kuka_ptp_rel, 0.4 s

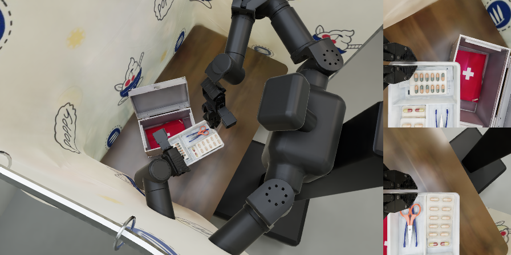R joints -104 -41 112 -138 -23 38 57, 260 -31 188, -15 14 -98, 61 79 2, 8. L joints -78 60 -80 -116 138 71 59, 357 186 186, 16 -13 -98, -62 -78 0, 9. Camera 198 358 1292, 12 -30 -95, -92 -38 0

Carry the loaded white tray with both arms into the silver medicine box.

R: PTP_REL {A1 2.03, A2 -1.20, A3 -1.66, A4 5.48, A5 0.45, A6 -0.84, A7 1.35}
R: GRIP(0.0)
L: PTP_REL {A1 -0.66, A2 -10.61, A3 3.97, A4 14.00, A5 -12.95, A6 10.40, A7 -12.76}
L: GRIP(0.0)
